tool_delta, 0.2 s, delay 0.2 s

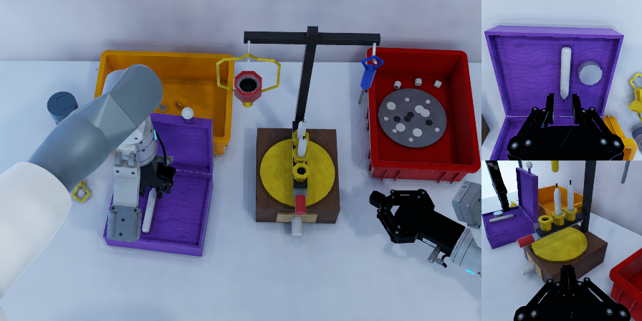R 207 937 399, -80 18 58, 59 0 81, 0. L -145 977 430, 1 100 0, -99 1 13, 23. Camera 1056, 0 90 44, 100 0 0

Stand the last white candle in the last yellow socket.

R500500500500500500500 L501504503499503499501
